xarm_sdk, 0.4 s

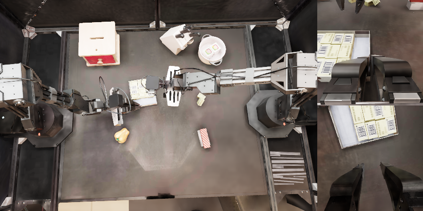R 112 -23 56, 17 32 -93, 99 -7 16, 27. L 53 95 27, 10 -90 -43, -99 -11 1, 1. Camera -146 15 917, 22 -1 -98, -4 -100 0
right.set_servo_cartesian([111.6, -23.3, 55.6, 170.6, -18.8, 89.0])
right.set_gripper_position(384)
left.set_servo_cartesian([52.9, 95.2, 27.4, 178.6, -64.8, -82.4])
left.set_gripper_position(10)

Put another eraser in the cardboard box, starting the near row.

right.set_servo_cartesian([122.1, -78.3, 58.0, 173.5, -19.2, 77.9])
right.set_gripper_position(368)
left.set_servo_cartesian([52.9, 95.2, 27.5, 178.7, -64.8, -82.5])
left.set_gripper_position(0)
